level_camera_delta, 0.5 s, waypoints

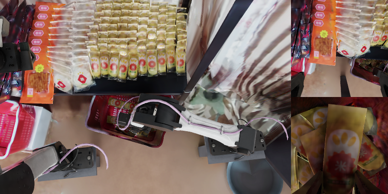R -1 1115 189, 15 96 22, 82 0 -57, 35. L -354 544 263, -2 90 43, 99 -3 10, 90. Camera 840, 0 96 27, 100 0 0

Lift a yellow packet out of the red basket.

R491489503501501503497 L506503500499500500496
